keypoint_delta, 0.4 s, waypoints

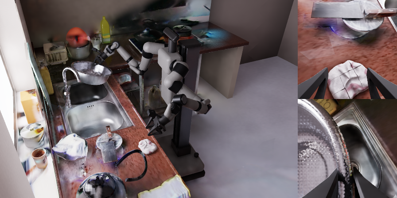R -450 983 1930, -75 55 -36, -8 46 88, 19. L -2 988 1125, -77 62 -13, -19 -3 98, 56. Base. Camera 1126, 0 56 83, 100 0 0

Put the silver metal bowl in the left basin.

R512502369520517496515494463 L500500500500500500500500500 B500500499
